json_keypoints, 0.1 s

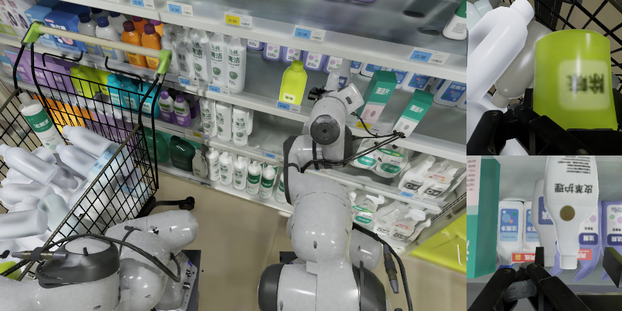R 448 -297 484, 86 -32 -40, 34 94 -1, 65. L -127 641 345, 11 -38 -92, -97 -24 -1, 80. Camera -311 16 1141, 60 1 -80, 2 -100 0
{"right": {"points": [344.6, -258.6, 531.5, 433.3, -336.9, 484.2, 462.5, -256.6, 483.3]}, "left": {"points": [-140.2, 686.1, 455.6, -176.0, 628.5, 344.6, -78.6, 652.7, 346.0]}}

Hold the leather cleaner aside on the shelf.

{"right": {"points": [354.3, -259.2, 529.5, 444.0, -337.8, 484.8, 473.6, -257.2, 484.7]}, "left": {"points": [-141.8, 690.9, 444.9, -161.1, 636.7, 335.2, -101.5, 649.4, 335.4]}}
